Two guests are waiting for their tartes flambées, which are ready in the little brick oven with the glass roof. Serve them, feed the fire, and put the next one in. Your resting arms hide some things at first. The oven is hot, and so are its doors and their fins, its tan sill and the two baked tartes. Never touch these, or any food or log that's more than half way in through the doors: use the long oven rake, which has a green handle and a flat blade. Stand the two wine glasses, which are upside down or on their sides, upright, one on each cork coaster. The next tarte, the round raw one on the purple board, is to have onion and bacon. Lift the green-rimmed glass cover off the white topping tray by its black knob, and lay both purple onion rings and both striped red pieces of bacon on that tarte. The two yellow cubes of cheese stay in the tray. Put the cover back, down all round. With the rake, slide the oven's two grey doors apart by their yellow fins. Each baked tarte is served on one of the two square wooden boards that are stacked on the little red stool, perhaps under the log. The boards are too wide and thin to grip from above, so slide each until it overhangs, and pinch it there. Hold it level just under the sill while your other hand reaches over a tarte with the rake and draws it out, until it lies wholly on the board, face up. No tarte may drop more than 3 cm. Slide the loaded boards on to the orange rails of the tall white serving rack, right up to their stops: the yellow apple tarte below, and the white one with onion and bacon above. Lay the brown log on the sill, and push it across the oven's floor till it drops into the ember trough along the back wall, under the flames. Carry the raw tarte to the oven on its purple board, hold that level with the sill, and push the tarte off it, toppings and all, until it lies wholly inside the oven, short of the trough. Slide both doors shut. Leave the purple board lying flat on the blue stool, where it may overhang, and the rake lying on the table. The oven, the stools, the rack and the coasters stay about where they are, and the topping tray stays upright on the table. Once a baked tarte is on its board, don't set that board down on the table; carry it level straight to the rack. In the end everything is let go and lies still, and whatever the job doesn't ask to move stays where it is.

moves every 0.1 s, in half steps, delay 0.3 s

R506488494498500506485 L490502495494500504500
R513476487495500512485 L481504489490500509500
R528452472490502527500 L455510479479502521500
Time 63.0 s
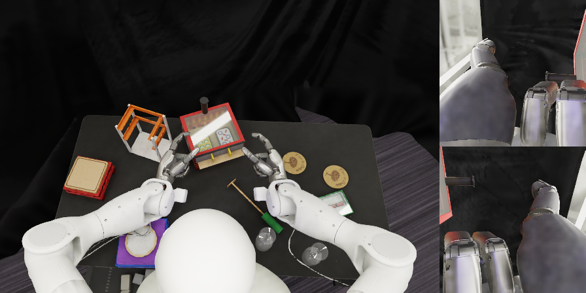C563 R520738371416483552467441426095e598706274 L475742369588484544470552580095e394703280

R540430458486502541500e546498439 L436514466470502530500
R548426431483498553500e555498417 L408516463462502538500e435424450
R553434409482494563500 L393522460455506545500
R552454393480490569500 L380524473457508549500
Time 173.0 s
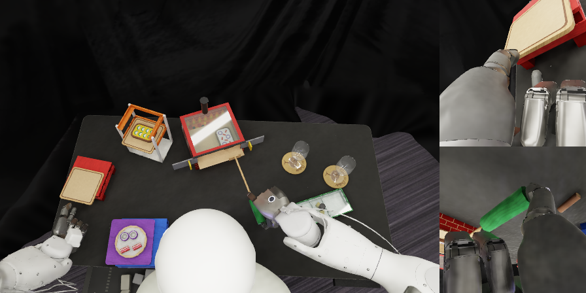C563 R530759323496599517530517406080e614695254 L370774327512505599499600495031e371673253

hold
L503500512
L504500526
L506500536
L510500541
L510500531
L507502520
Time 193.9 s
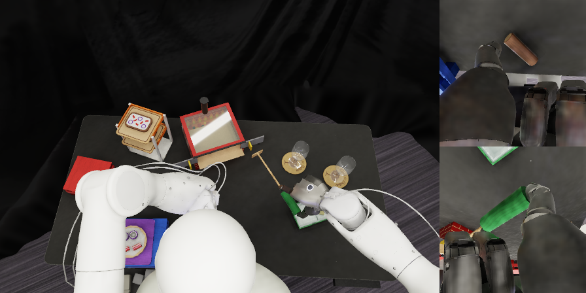C563 R557759330493599515546516413080e618688243 L490775299501600503563502423079e441664304

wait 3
L500512498
L498524496
L498538496
L500546498
L500536496
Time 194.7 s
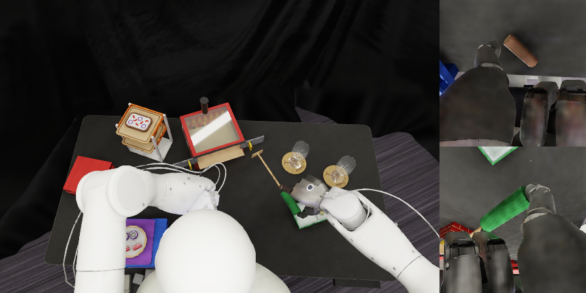C563 R557759330493599515546516413080e618688243 L490777299501600503563502423080e441666304

L500524498
L500510500e512504499
Le510496499
hold
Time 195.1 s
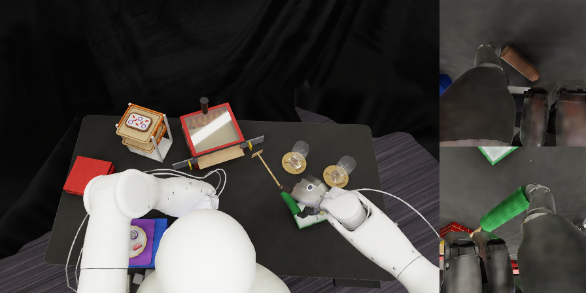C563 R557759330493599515546516413080e618688243 L489784299501600503563502423080e442672305

hold
hold
hold
hold
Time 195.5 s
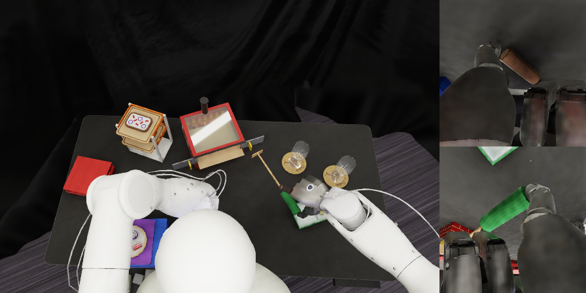C563 R557759330493599515546516413080e618688243 L489785299501600503563502423080e443672305

L500500500500498500460
L500500500500498500460
L500500500500500500460
L500500500500500500460
L500500500500500500460
hold
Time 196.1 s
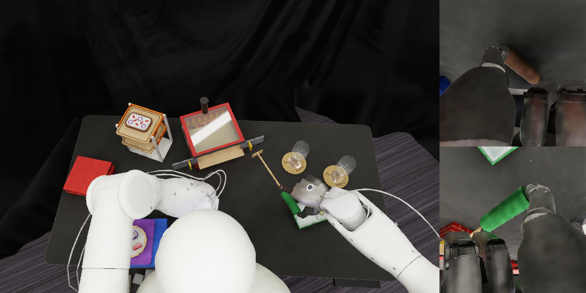C563 R557759330493599515546516413080e618688243 L489785298501600503564502423061e443672305

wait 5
L500486500
L500470500
L500466502
L500466502
L500480500
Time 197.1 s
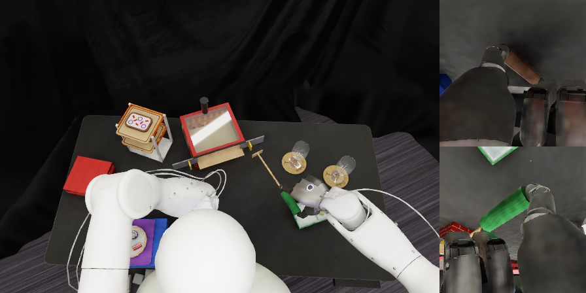C563 R557759330493599515546516413080e618688243 L489782298501600503563502423061e443670305

L500496500
hold
hold
hold
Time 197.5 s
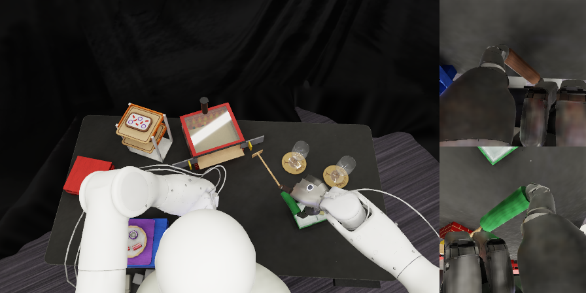C563 R557759330493599515546517413080e618688243 L489778298501600503563502423061e442666304

L503496512504494500490
L503494524508490500490
L507486550516478497490
L510480572522468495490
L514472595530458492490
L517466609534450492490
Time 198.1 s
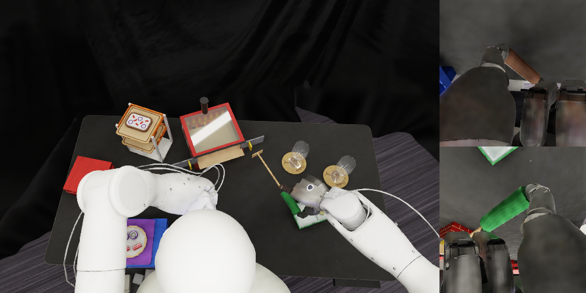C563 R557759330493599515546517413080e618688243 L490777302501600508569505427061e441664304

L517466615536448492490
L517468615538448492490
L515468615537448490490e506484496
L515468615535448490490e512492499
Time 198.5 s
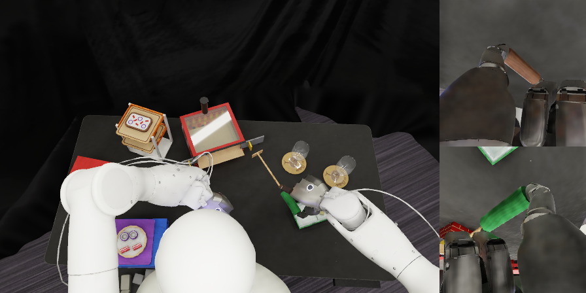C563 R557759330493599515546517413080e618688243 L493770324500595531589514457061e436659303

L515470613535450490490
L515474611537450490490
L512480597531458490490
L509486582525466490490
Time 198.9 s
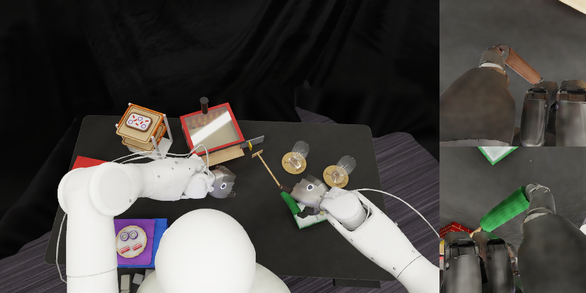C563 R557759330493599515546517413080e618688243 L496763349489583554599514500061e436657302

L505492554518478495490
L506498528510488497490e496528504
L503500514504494498490e490520503
L498502504
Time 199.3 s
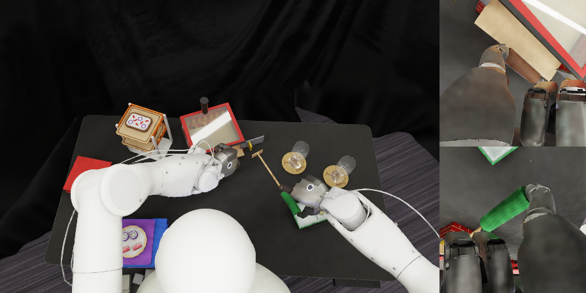C563 R557759330493599515546517413080e618688243 L498759369476571567595503531061e439662304

hold
hold
hold
L496508504
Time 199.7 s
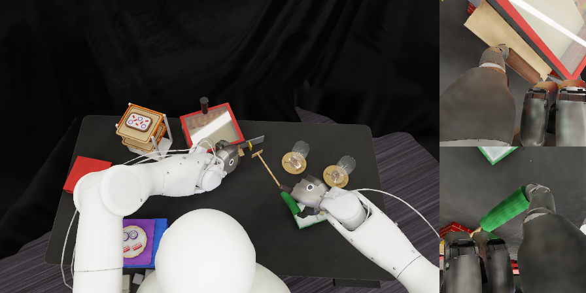C563 R557759330493599515546517413080e618688243 L498759371474569568594501535061e439665304

L495514510
L495522512
L495524512
L496520506
L500516502e492520500
L500510500e492514500
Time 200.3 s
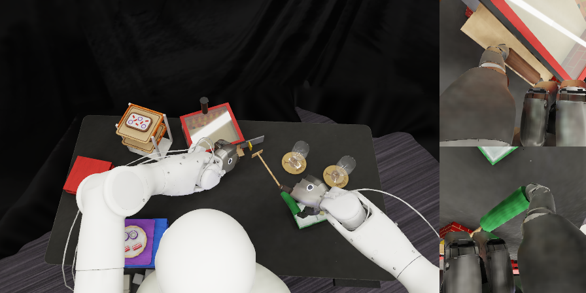C563 R557759330493599515546517413080e618688243 L497762374474569568594501535061e439668304

L498504500
hold
hold
hold
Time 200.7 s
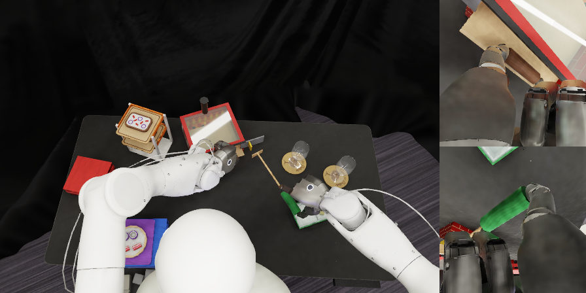C563 R557759330493599515546517413080e618688243 L497765374474569568594501535061e439671305

L500498500500500500519
L500498500500502500519
L500500500500500500516
hold
hold
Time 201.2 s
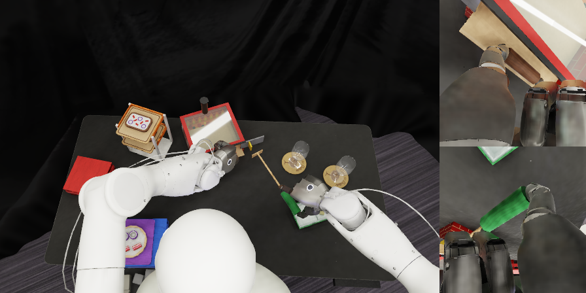C563 R557759330493599515546517413080e618688243 L497765374474569568594501534071e439671305

hold
L505490486
L510482471
L502474460496496494500
L493470452491490490500
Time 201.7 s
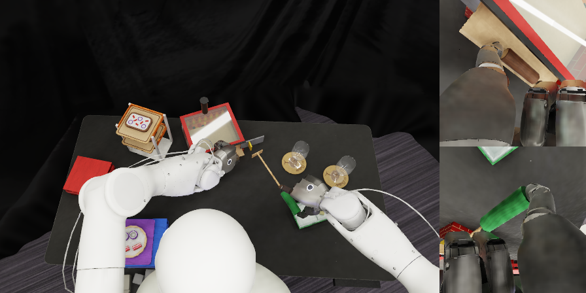C563 R557759330493599515546517413080e618688243 L497765373474569568594502535074e439671305

L459472454477472481500
L427476456464458470500
L403478454460450466500
L396482444458448464500
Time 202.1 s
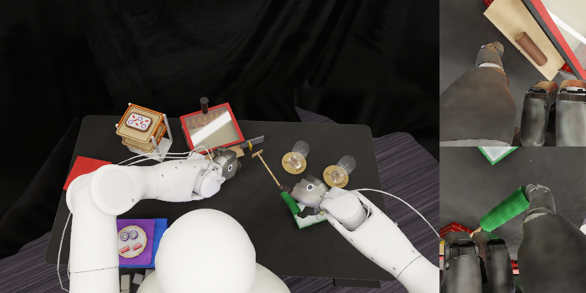C563 R557759330493599515546517413080e618688243 L496760364474575561591498541074e432665303

L399488446460446466500
L403494450460444466500
R488502495500502498490 L409502451462442466500
R475502489500504498490 L413508455462440468500
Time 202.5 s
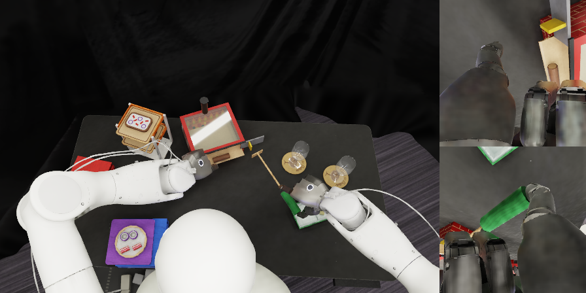C563 R557759330493599515546517413080e618688243 L476756353480595525569495573074e409662296

R445506479500508500490 L416514461462440468500
R418510471500510500490 L416516465464440468500
R402516466500512500490 L416518467464440468500
R394520464500514500490 L416520471462440468500
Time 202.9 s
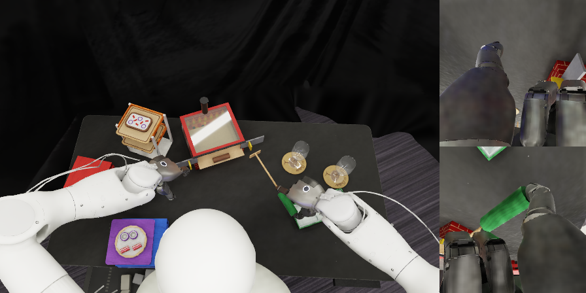C563 R551759328495599516543517411080e617690245 L453757342505599488525510596074e388666281

R398524472500512500490 L414522473462440468500
R409528481498510502490 L414520473462442468500
R437522490498506502490 L414520471460444466500
R462516496498504500490 L416520471462444466500
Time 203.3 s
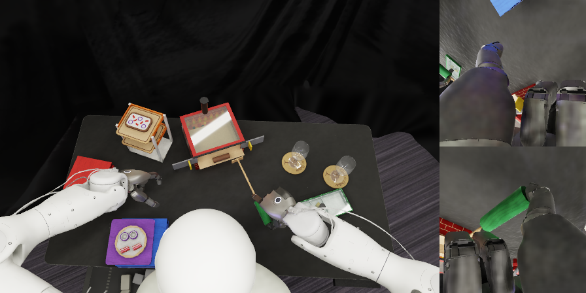C563 R532762322496599517534517408080e615694252 L437762336534590472491533594074e379670269

R484508499 L418520467462442466500
R496502498 L420518463460442464500
L427518454462444464500
L435520448464446462500
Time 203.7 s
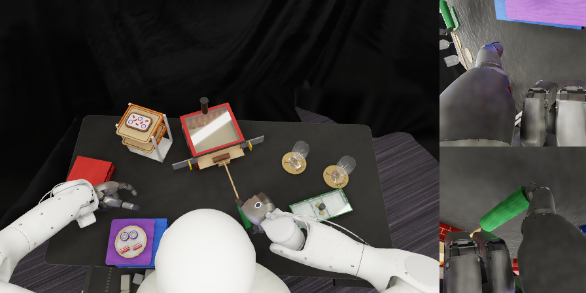C563 R520766320496599516530516406080e609701261 L416767328572564473465568565074e373674258

Re499512490 L446520435464446460500
Re499514490 L458518426465446458500
L468516426470452460500
L478512425474456461500
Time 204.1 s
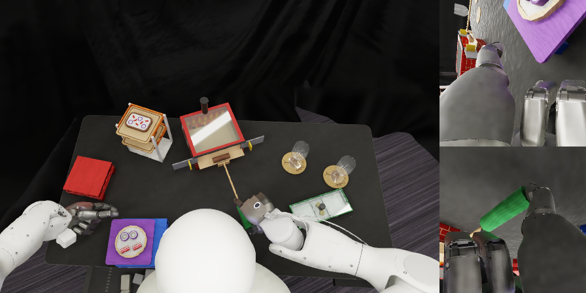C563 R520766320496599516530516406080e609701261 L404771318592537491467589531074e371676251

L487506449482470473500
L492504468489482485500
L497500486496492492500
L500500494
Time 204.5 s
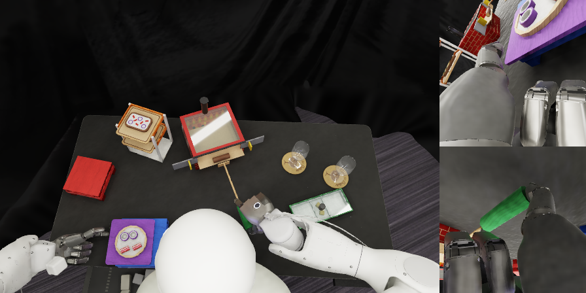C563 R520767320496599515530516406080e609703260 L398774302598510519489599502074e369677244

hold
hold
R496504508 L500500500500500500460
R493510518 L500500502500500500460
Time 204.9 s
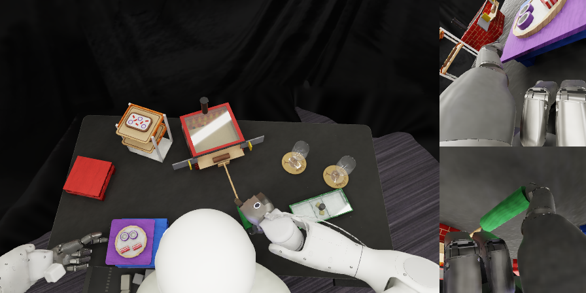C563 R520767320496599515530516406080e609703260 L397774299597506524495600499074e369677243

R489506525502498500490 L512500501500500500483
R488500529 L524500501
R484500537 L534500500
R482500541 L542500501
